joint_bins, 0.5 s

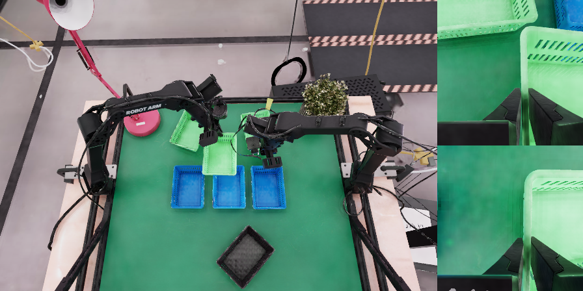R joints -18 100 69 -48 7 -28, 129 -131 67, 16 15 -98, 97 16 19, 5. L joints 30 114 92 -46 24 24, 159 24 125, -20 -51 -84, -98 3 22, 5. Camera -265 2 1005, 40 3 -92, 0 -100 -3

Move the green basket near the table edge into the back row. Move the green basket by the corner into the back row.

132 126 123 129 131 141 0 137 147 155 116 130 135 0
